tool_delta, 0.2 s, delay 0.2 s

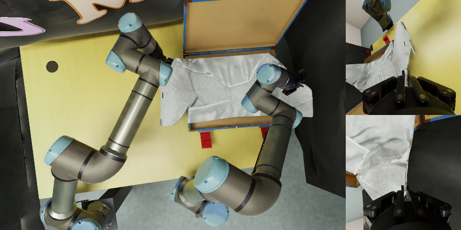R 560 1173 182, 73 68 0, 44 -47 76, 9. L -28 1167 241, 39 86 -34, -85 47 22, 10. Camera 1379, 0 100 4, 100 0 0

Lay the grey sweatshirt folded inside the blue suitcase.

R518484498497488501491 L491496519501502493490
